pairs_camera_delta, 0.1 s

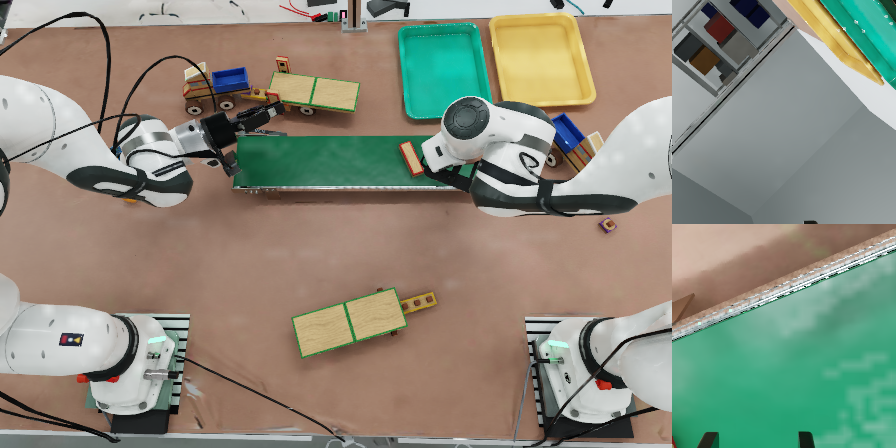R 321 -159 959, 32 3 95, -86 -39 31, 38. L -131 -266 908, 91 -40 9, -26 -39 88, 43. Camera 1024, -4 -31 -95

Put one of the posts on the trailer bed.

R: position x=+50 y=-35 z=-9 rotation rx=+9.8 ry=-6.7 rz=-6.8 grip=-1 | L: position x=+0 y=+0 z=+0 grip=+1
